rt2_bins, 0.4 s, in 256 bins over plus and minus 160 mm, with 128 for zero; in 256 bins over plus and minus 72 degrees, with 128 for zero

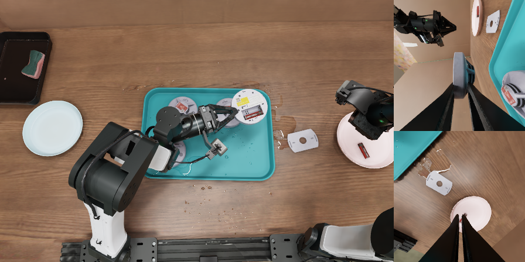R 307 -369 156, 20 1 -98, 72 -68 14, 7. L 344 -61 140, 31 -95 -1, 12 5 -99, 23. Camera 63 35 809, 33 0 -94, -3 -100 -1

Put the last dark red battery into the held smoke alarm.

0 96 65 90 133 132 86 181 128 128 128 128 128 128 255
